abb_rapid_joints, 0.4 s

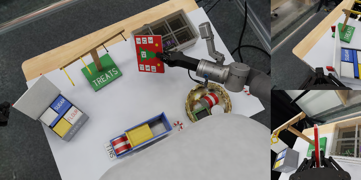R joints -9 50 -36 -86 78 -8 24, 407 -198 183, 75 60 -27, 34 -70 -63, 10. L joints -9 62 31 -77 -41 2 -42, 460 312 197, 54 -62 -57, -76 -65 0, 0. Camera 123 31 1012, 24 -12 -96, -44 -90 0
T_ROB_R: MoveAbsJ [-8.8,50.4,-35.5,-86.2,77.7,-8.1,24.0], vmax, fine, tool0;
T_ROB_R: g_MoveTo 9.9;
T_ROB_L: MoveAbsJ [-9.0,61.8,31.2,-77.3,-40.8,1.8,-41.5], vmax, fine, tool0;
T_ROB_L: g_MoveTo 0.0;

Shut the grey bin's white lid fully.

T_ROB_R: MoveAbsJ [-0.5,54.9,-39.0,-88.3,67.7,0.5,24.1], vmax, fine, tool0;
T_ROB_R: g_MoveTo 0.0;
T_ROB_L: MoveAbsJ [-4.7,63.8,30.9,-83.4,-42.5,2.1,-36.5], vmax, fine, tool0;
